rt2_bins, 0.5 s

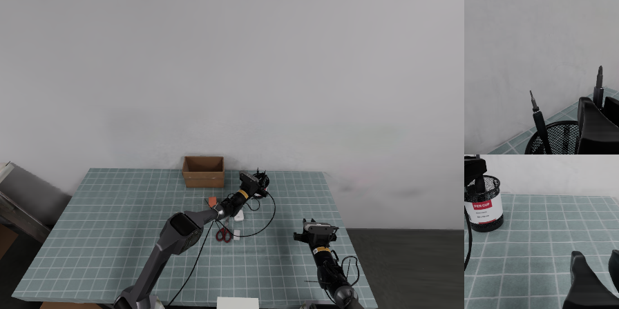R 287 -293 143, 94 -2 -35, 0 -100 4, 23. L 507 -136 137, 76 -65 -2, -65 -76 0, 12. Camera -108 7 917, 69 0 -72, 2 -100 2

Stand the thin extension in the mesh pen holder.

0 128 128 128 128 128 128 194 128 128 124 128 128 128 168
